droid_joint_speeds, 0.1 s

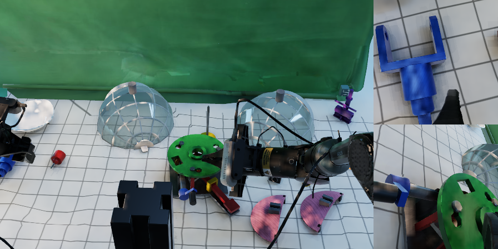R joints 13 110 -54 -72 -50 -7, 391 -46 105, 41 83 -38, 75 -7 66, 0. L joints 19 102 -64 -31 35 53, 411 377 77, 48 -12 -87, -20 -98 3, 52. Camera -228 -36 718, 76 5 -64, 6 -100 0

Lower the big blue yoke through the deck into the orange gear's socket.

[0.00, 0.00, 0.00, 0.00, 0.00, 0.00, 1.00, 0.20, 0.00, 0.00, 0.12, -0.07, -0.19, 0.47]
